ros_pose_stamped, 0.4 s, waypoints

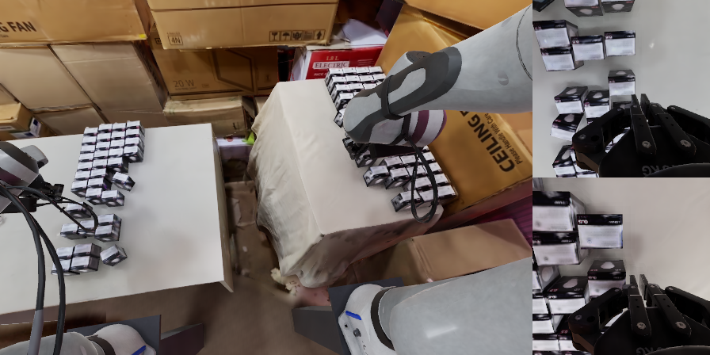R 427 -367 261, 0 1 -100, -6 100 1, 10. L 452 560 110, 0 -1 -100, 8 100 -1, 9. Camera 65 4 914, 43 -13 -89, -15 -99 7
right_pose: {position: {x: 0.4269, y: -0.3671, z: 0.2611}, orientation: {x: 0.031, y: -0.999, z: -0.004, w: 0.001}}
right_gripper: {position: 0.0096}
left_pose: {position: {x: 0.4516, y: 0.5597, z: 0.1100}, orientation: {x: 0.038, y: 0.999, z: -0.007, w: 0.002}}
left_gripper: {position: 0.0093}

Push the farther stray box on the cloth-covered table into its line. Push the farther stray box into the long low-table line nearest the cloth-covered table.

right_pose: {position: {x: 0.4631, y: -0.3579, z: 0.3189}, orientation: {x: 0.067, y: -0.998, z: 0.000, w: 0.001}}
right_gripper: {position: 0.0099}
left_pose: {position: {x: 0.4882, y: 0.4604, z: 0.1043}, orientation: {x: 0.116, y: 0.993, z: 0.001, w: 0.001}}
left_gripper: {position: 0.0102}
